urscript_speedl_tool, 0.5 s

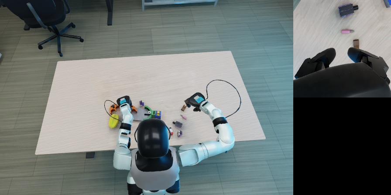R 254 930 425, 0 100 0, -75 0 66, 23, tips -11 67 126, -10 97 124, -47 42 56. L -132 1026 482, 27 96 2, -11 1 99, 13, tips 9 70 125, 10 91 128, 46 40 54. Camera 1105, -2 88 47, 100 2 0

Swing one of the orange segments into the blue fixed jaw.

speedl(in_tool([0.000, 0.000, 0.000, 0.00, 0.00, 0.00]), a=5) # right
rq_move(185) # right
set_thumb([0.000, 0.000, 0.000]) # right
set_index([0.000, 0.000, 0.000]) # right
set_middle([0.000, 0.000, 0.000]) # right
speedl(in_tool([0.013, -0.002, -0.004, 0.07, 0.12, 0.24]), a=5) # left
rq_move(255) # left
set_thumb([0.000, 0.000, 0.000]) # left
set_index([0.000, 0.000, 0.000]) # left
set_middle([0.000, 0.000, 0.000]) # left
